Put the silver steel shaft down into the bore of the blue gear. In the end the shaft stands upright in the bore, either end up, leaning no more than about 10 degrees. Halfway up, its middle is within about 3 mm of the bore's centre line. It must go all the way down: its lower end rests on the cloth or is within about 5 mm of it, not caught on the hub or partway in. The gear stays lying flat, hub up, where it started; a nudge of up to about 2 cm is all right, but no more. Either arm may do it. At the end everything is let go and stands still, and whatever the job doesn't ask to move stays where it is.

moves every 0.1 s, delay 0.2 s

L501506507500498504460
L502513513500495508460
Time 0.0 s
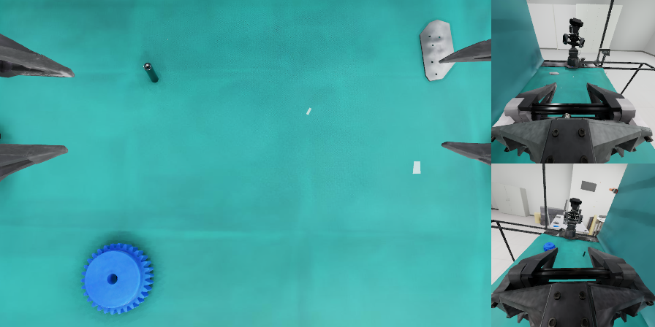C579 R544596281400503500500482598070 L458602281599512501501498400070

L504521523499492513473
L506524530499489516493
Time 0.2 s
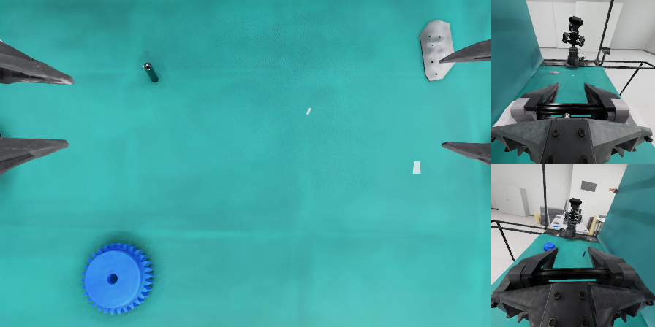C579 R544596281400503500500482598070 L458604282599516502502498400038

L507523532498489517500
L507521531498489517500
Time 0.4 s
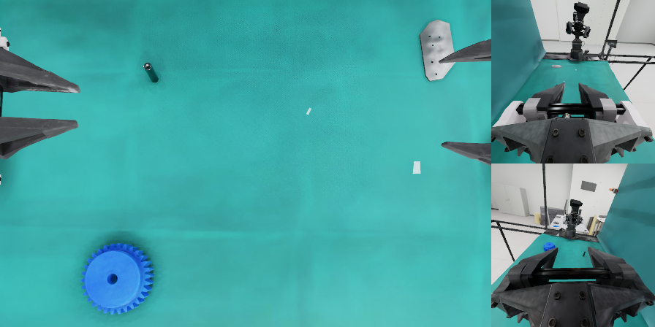C579 R544596281400503500500482598070 L458610287596526508508498400031

L507521530497490518500
L507521530497490518500
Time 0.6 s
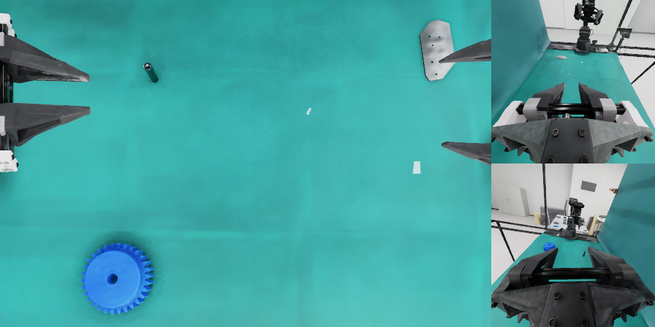C579 R544596281400503500500482598070 L459615292592537513515499401031

L507521529496491517500
L506521528496491517500
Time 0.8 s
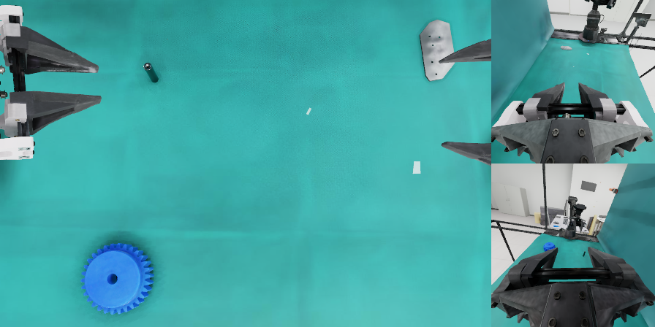C579 R544596281400503500500482598070 L460620296586549517520499402031

L506521527495491517500
L506520527495492517500
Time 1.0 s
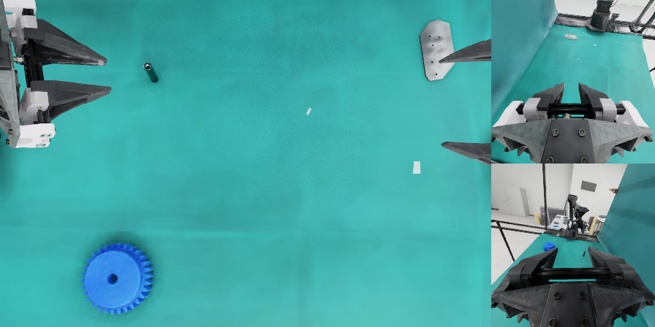C579 R544596281400503500500482598070 L460626301578559520525499403031

L506521527495492518500
L506521527494492517500
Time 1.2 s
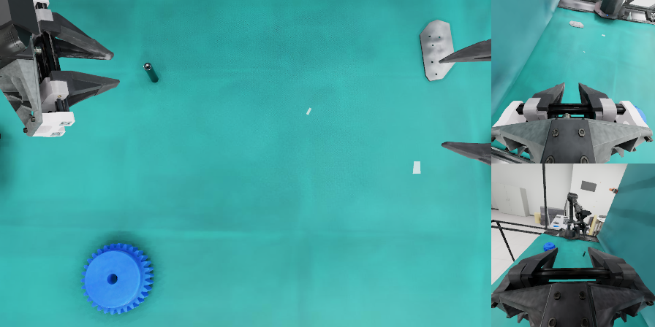C579 R544596281400503500500482598070 L461631305570568521529499404031

L506522525494493517500
L505521523494494516500
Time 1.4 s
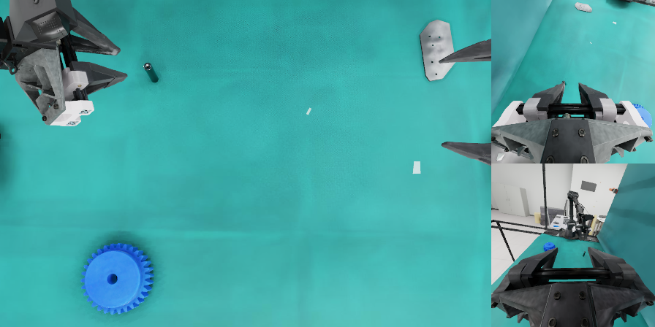C579 R544596281400503500500482598070 L461637309557579521534500406031

L505512517496495510500
L505508515497496508500
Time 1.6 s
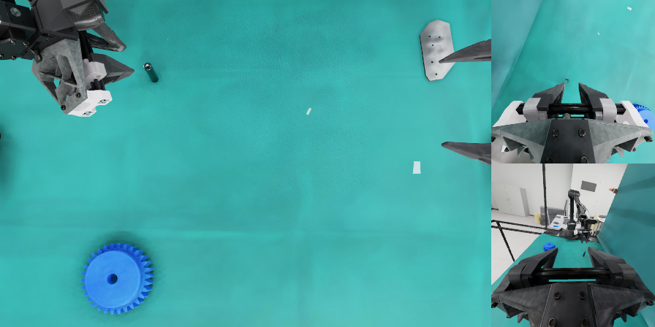C579 R544596281400503500500482598070 L461641312550585519537500407031

L505507513497497507500
L504507513497496507500
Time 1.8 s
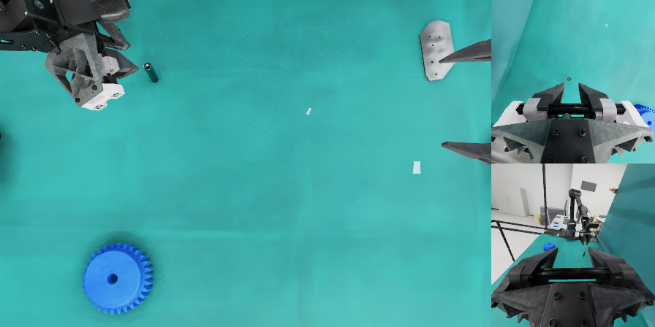C579 R544596281400503500500482598070 L461644313544588518538500407031

L504504512498497505500
L504502510498497504500
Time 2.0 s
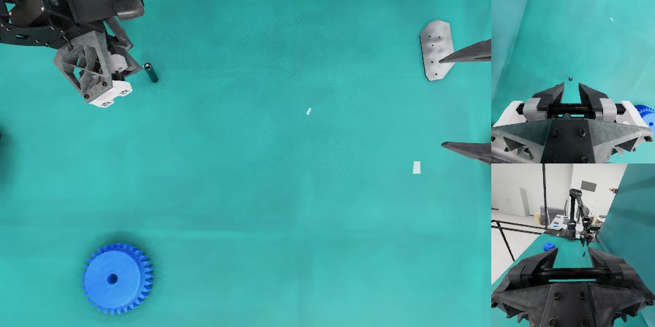C579 R544596281400503500500482598070 L462647315538591516539500408031

L504500510499497503500
L504500509499498502500
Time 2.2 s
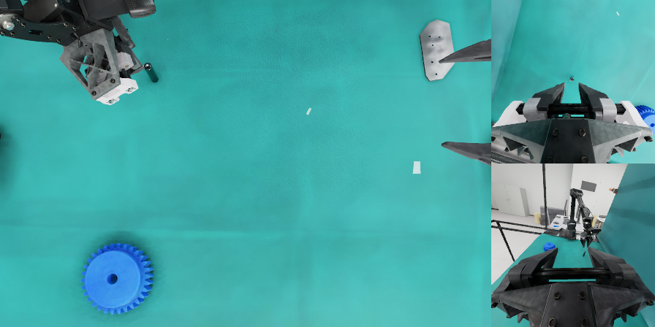C579 R544596281400503500500482598070 L462649316534593515540500408031

L504500508499498502500
L504500509499498502500
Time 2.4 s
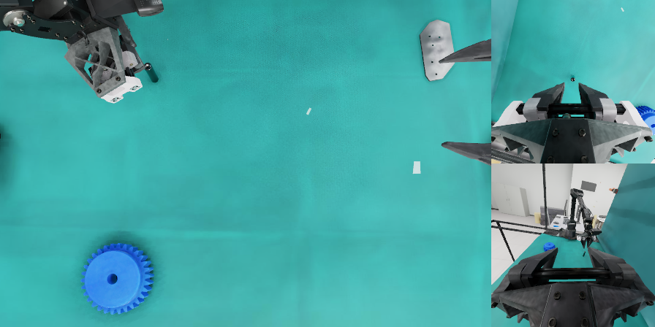C579 R544596281400503500500482598070 L462650316532594514540500408031

L504498508
L504495507
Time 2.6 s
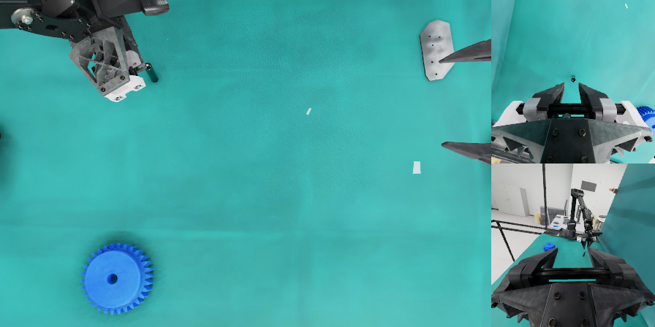C579 R544596281400503500500482598070 L462652317529595513541500409031

L503493506
L503492505
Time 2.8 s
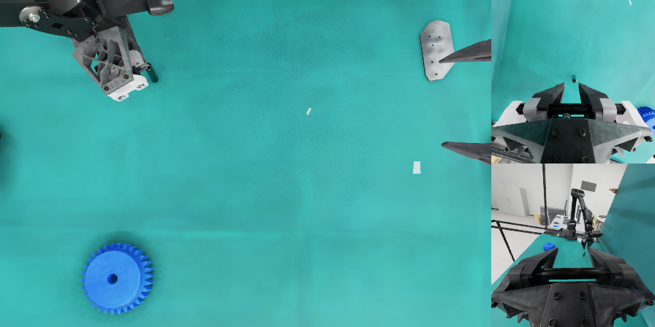C579 R544596281400503500500482598070 L462653317528595513541500409031

L503492505
L503492505
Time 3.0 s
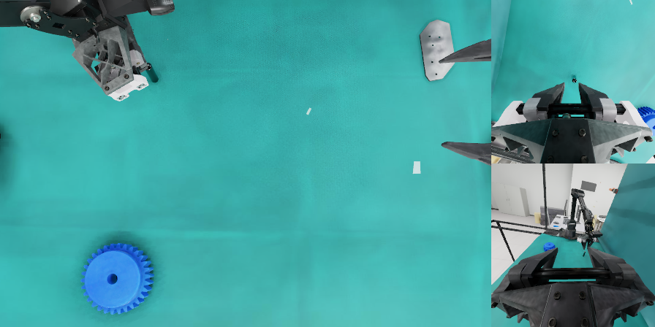C579 R544596281400503500500482598070 L462652317528595513541500409031

L503493505
L503494503
L502495502
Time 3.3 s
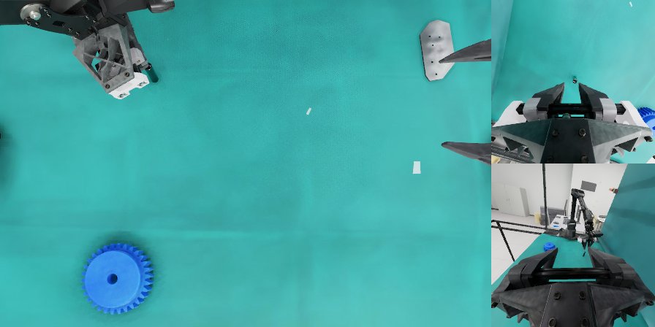C579 R544596281400503500500482598070 L462652318529595513542500409031

L501497500
hold
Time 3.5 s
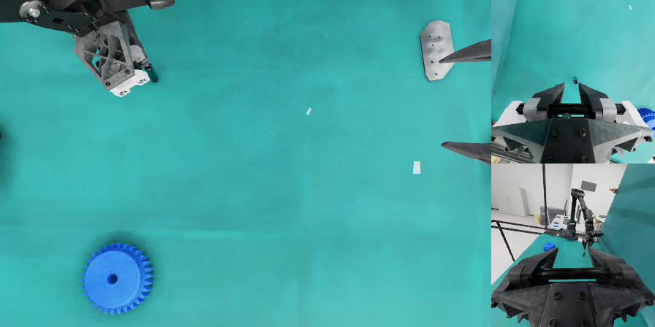C579 R544596281400503500500482598070 L463651318529595514542500409031

hold
L502506497
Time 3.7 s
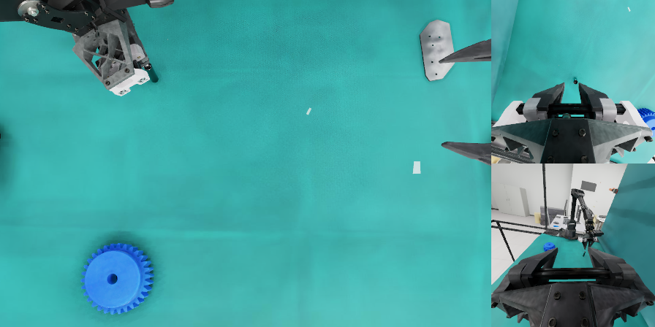C579 R544596281400503500500482598070 L463651319530595514542500409031

L504512495
L504516493500501501500
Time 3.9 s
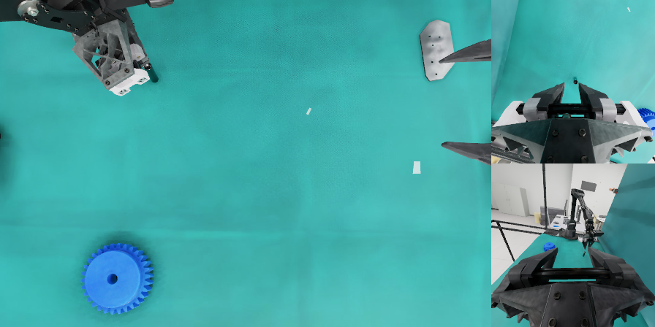C579 R544596281400503500500482598070 L463651319530594514542500409031

L501517491499502502500
L498517492499502503500
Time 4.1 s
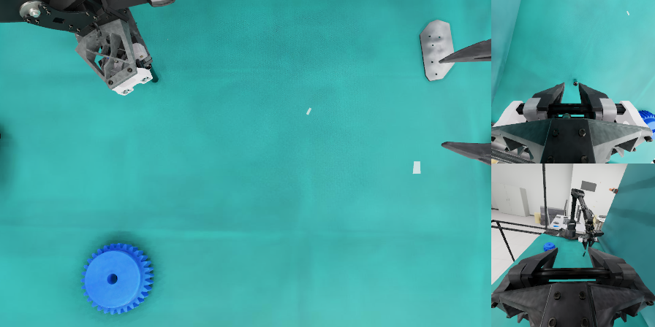C579 R544596281400503500500482598070 L464652319531594515542500409031

L496517493499501503500
L495518493499501503500
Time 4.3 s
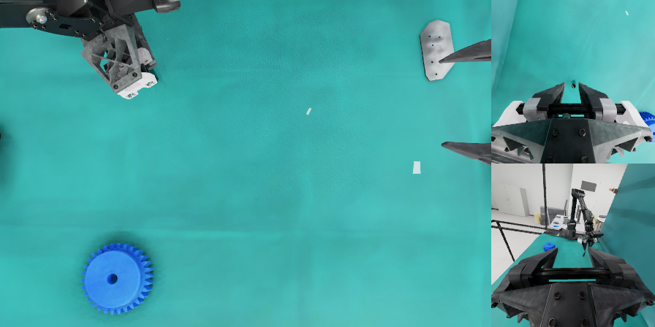C579 R544596281400503500500482598070 L465653318532594515541501409031

L495519494499501503500
L495518494499501503500
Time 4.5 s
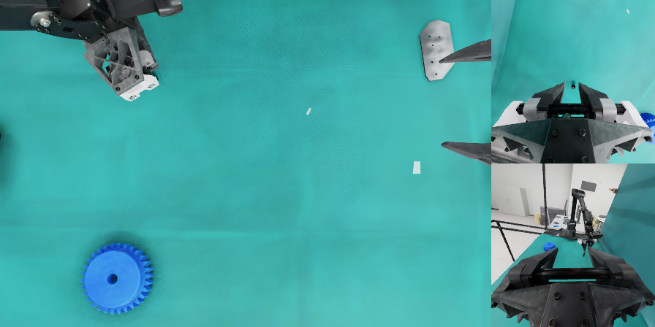C579 R544596281400503500500482598070 L465654318531594515541501409031

L495516494499501502500
L494513494498501502500
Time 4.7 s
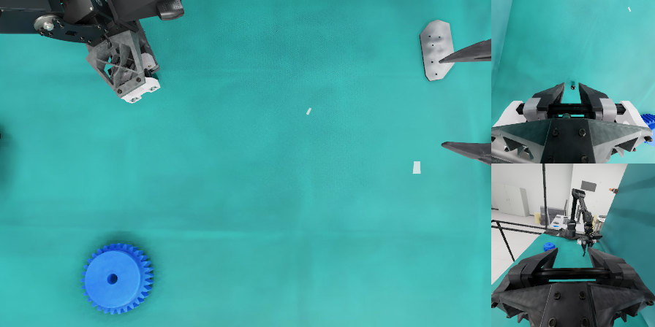C579 R544596281400503500500482598070 L466656318531594515541501409031

L494511494498501503500
L493510495499501503500
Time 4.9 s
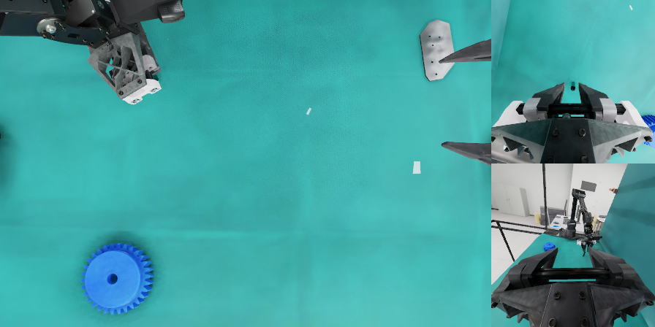C579 R544596281400503500500482598070 L466657318532594515541501409031

L494509495499501503500
L494509495499501503500
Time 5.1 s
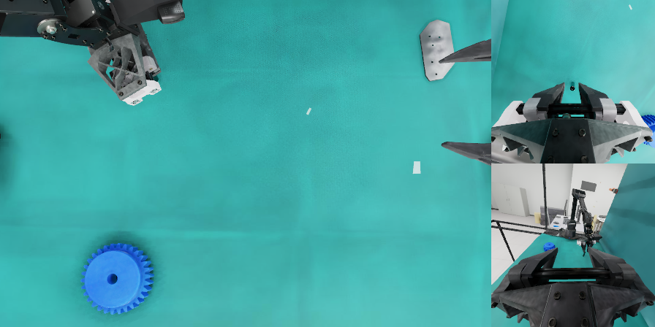C579 R544596281400503500500482598070 L466657318531594514540500409031

L495507496
L497505497
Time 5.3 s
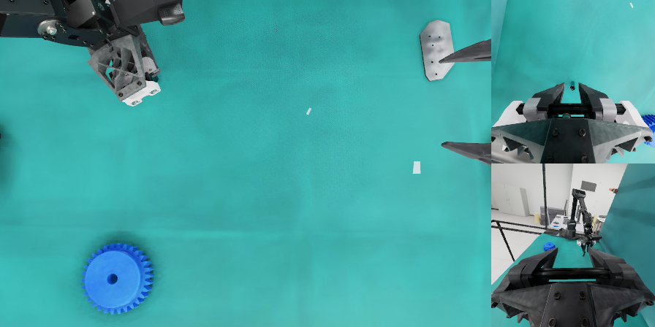C579 R544596281400503500500482598070 L465658317530594514540501409031

L498502498
L499501499
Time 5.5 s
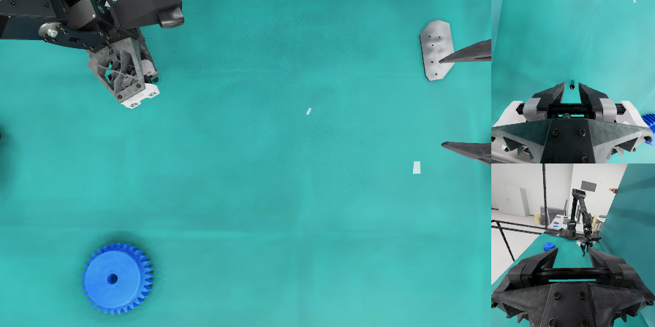C579 R544596281400503500500482598070 L464659317530595514540501408031

hold
hold
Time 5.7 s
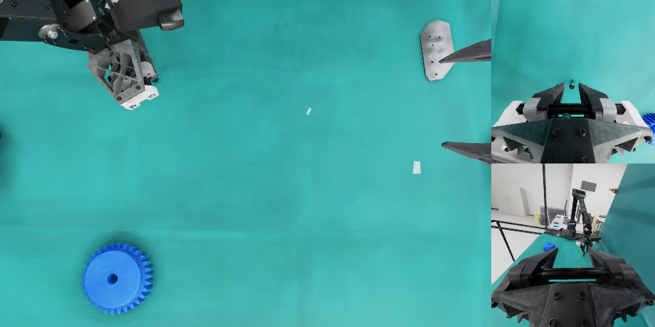C579 R544596281400503500500482598070 L464659316529595513540501408031

hold
L500500500500500500470
L500500500500500500470
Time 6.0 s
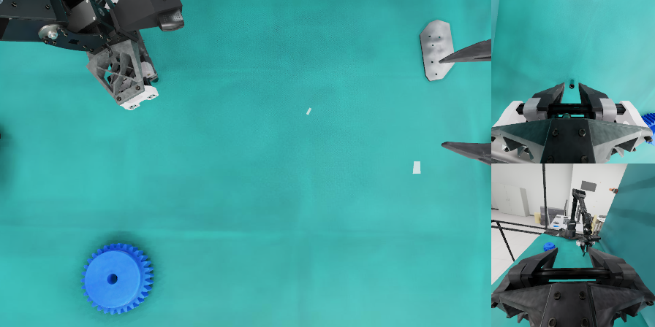C579 R544596281400503500500482598070 L464659316529595513540501408031

L500500500500500500483
L500500500500500500490
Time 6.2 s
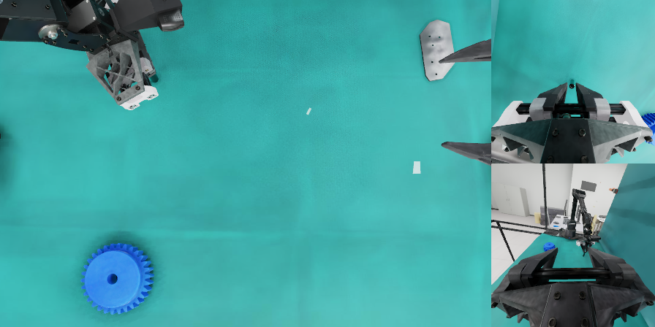C579 R544596281400503500500482598070 L464659316529595513540501408011

L500500500500500500490
L500500500500500500490
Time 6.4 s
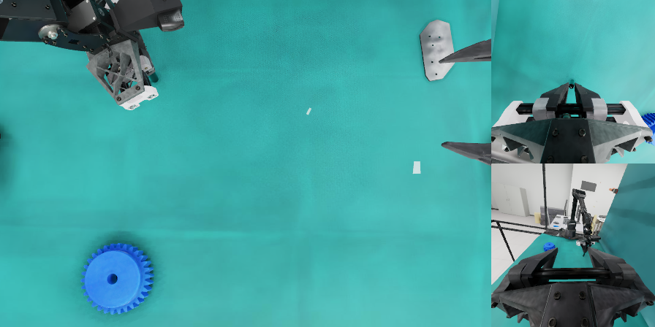C579 R544596281400503500499482598070 L464659316529595513540501408011

L500490495500503500490
L499480492500507501490
L499470476500513502490
L501464463500516501490
